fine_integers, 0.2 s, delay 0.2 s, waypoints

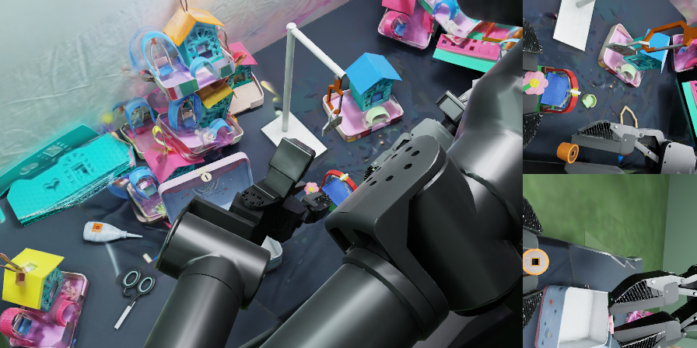R 143 25 174, 11 89 -44, 99 -12 0, 23. L 225 115 214, 9 -72 -69, -99 -13 1, 21. Camera -22 469 1084, 33 -33 -89, -70 -71 0
14327,2458,17419,-16423,-14587,-10288,2334,22545,11518,21446,18739,-16306,7988,2150

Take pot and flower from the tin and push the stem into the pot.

14355,2448,17411,-16429,-14519,-10253,1220,18884,6937,23818,15145,-17167,8871,1606
